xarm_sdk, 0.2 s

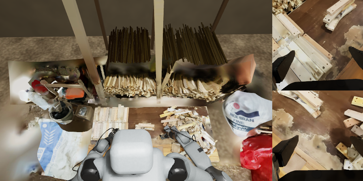R 345 -246 138, 40 31 -86, 60 -80 0, 97. L 344 121 138, 54 -41 -73, -67 -74 -8, 100. Camera -95 -33 1542, 54 2 -84, 0 -100 -3
right.set_servo_cartesian([344.6, -246.3, 138.3, -179.7, -30.2, 37.1])
right.set_gripper_position(824)
left.set_servo_cartesian([344.3, 120.6, 137.8, -174.0, -42.6, -46.3])
left.set_gripper_position(850)

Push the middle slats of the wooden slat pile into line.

right.set_servo_cartesian([357.6, -232.3, 132.9, -180.1, -29.5, 42.9])
right.set_gripper_position(813)
left.set_servo_cartesian([359.9, 100.9, 133.9, -173.7, -40.5, -51.8])
left.set_gripper_position(805)
